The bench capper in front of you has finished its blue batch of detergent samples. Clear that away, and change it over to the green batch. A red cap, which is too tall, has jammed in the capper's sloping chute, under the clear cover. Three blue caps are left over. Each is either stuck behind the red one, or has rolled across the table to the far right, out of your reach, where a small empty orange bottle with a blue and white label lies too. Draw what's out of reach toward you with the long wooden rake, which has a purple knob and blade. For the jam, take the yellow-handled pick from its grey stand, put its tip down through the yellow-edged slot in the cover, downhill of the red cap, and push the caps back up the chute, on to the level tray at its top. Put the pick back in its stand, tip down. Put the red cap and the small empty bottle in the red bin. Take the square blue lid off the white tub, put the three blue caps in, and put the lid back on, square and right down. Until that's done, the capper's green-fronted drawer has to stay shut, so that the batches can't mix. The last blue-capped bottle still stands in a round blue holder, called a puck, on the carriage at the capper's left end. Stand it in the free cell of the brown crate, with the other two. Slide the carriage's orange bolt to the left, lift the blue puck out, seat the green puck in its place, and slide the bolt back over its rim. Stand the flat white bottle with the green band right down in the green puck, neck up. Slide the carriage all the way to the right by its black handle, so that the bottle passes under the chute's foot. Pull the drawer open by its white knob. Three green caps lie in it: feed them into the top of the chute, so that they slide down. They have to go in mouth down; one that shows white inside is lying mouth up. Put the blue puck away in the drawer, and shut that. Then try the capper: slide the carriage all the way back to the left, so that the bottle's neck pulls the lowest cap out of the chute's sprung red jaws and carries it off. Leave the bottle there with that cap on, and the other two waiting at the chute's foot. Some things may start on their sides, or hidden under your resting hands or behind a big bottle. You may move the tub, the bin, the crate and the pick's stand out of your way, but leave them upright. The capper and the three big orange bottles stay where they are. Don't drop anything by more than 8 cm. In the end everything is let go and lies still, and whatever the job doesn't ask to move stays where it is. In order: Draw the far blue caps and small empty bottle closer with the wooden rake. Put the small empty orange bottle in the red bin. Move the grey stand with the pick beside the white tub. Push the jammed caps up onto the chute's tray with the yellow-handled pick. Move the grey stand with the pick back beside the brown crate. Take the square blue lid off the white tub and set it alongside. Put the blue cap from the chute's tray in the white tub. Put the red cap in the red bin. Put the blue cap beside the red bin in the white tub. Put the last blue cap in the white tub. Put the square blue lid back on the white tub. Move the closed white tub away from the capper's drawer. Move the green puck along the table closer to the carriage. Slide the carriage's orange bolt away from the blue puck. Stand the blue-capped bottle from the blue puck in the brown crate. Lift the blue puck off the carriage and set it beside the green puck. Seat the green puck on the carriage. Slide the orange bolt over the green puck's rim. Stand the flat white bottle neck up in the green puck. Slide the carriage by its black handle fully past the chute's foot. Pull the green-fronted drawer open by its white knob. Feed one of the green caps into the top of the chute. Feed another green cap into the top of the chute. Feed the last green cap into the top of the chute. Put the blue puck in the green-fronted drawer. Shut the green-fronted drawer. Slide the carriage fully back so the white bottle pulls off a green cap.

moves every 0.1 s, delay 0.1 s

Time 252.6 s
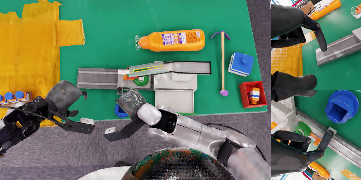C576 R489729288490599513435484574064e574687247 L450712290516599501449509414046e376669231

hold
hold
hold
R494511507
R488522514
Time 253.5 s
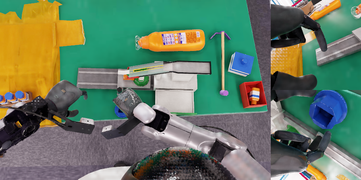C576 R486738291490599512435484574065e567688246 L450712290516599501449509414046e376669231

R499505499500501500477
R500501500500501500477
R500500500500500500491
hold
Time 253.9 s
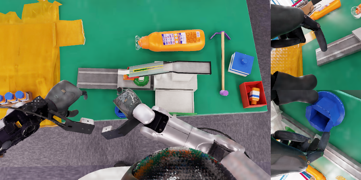C576 R486740291490599512435484574049e566688244 L450712290516599501449509414046e376669231

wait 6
R500496500500501500500
R499492500500502499500
R499485500
R499479499
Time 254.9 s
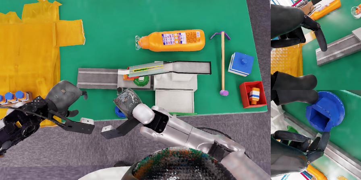C576 R486738291491599513436485575049e567688245 L450712290516599501449509414046e376669231

R524471501500494501500
R550466504500489501500
R565470510501489499500
R563474509501488499500
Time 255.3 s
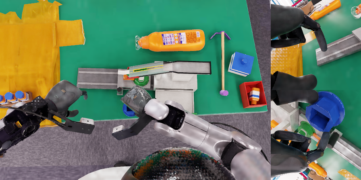C576 R498726291489599510428485568049e580687247 L450712290516599501449509414046e376669231

R562493512502488499500e554482503
R562511516502489499500e546482500
R555529515500491499500
R547538515500492498500
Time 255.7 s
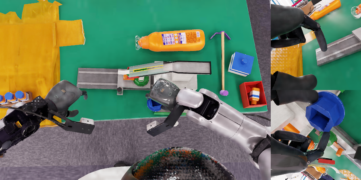C576 R521726296486599509417483553049e600680249 L450712290516599501449509414046e376669231

R526530507500495498500
R509516502
R499508500
R499506499
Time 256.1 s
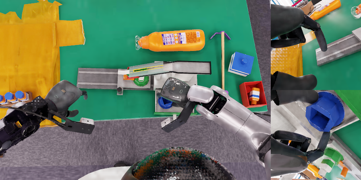C576 R530736299487599509414484548049e604678250 L450712290516599501449509414046e376669231

R499503499
R499502499
hold
hold
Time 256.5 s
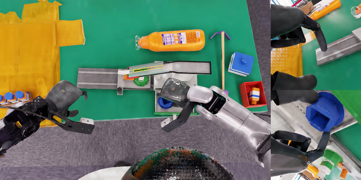C576 R530737299487599509414484548049e603679250 L450712290516599501449509414046e376669231

hold
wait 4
R500499499500500500516
R500499499500500500516
R501498500500500500515
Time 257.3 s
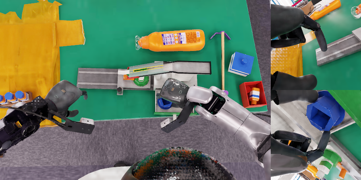C576 R530737299487599508414484548053e603679250 L450712290516599501449509414046e376669231

R501498500500500500511
R501482498500500500506
R501467495
R507474484500518505496
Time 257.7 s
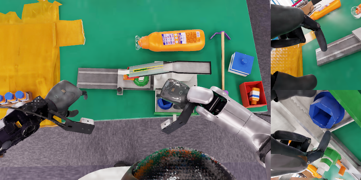C576 R530732297487599507413485548064e606679247 L450712290516599501449509414046e376669231

R512489470499535509500
R515503454495539511494
R514503455495539512495
R514503455495539511492
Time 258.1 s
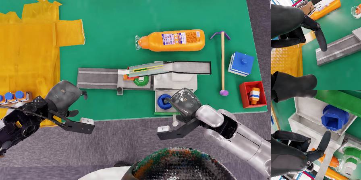C576 R535727287480597515448476582061e611683228 L450712290516599501449509414046e376669231

R513503455495539511494e479510416
R508503464496529509500e473507428
R505503472496521508500
R503500487498511504500
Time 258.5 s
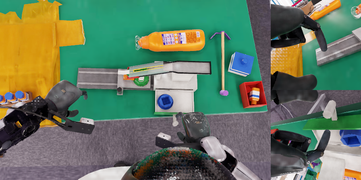C576 R540728273475595521496477597053e607686200 L450712290516599501449509414046e376669231

R501500495499503501500e493500490
R501499501e495501496
hold
hold
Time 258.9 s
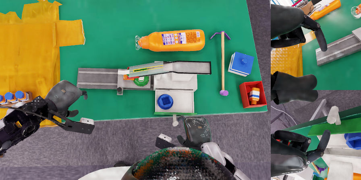C576 R541728270475594522503478598053e604686195 L450712290516599501449509414046e376669231

hold
R497508510500500500485
R493516519500500500485
R494516515e477510502
R496515506e477506492
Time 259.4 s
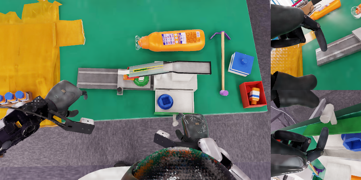C576 R540732274475594522502478598037e601688197 L450712290516599501449509414046e376669231

R498514500
R499510500
R500504500500500500474e490501494
R500501500500500500474e491501494
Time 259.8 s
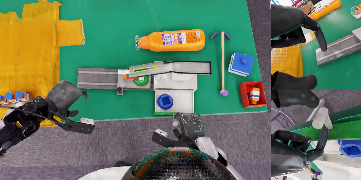C576 R539736275475594522502478598028e596690195 L450712290516599501449509414046e376669231

R499500499500501500494
hold
hold
hold
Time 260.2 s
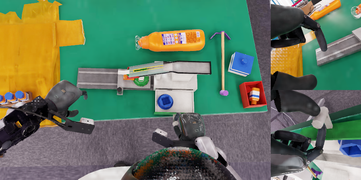C576 R539737275475594522503478597016e593690194 L450712290516599501449509414046e376669231

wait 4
R500500509
R501500519
R502500528
R502500532e482509519
R502500533e480508519
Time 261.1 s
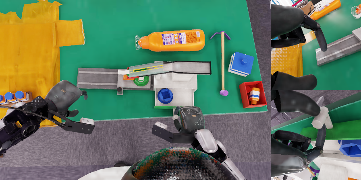C576 R539737283475594522503478597016e592692199 L450712290516599501449509414046e376669231

R502500532
R501500528
R501500523
R501500516
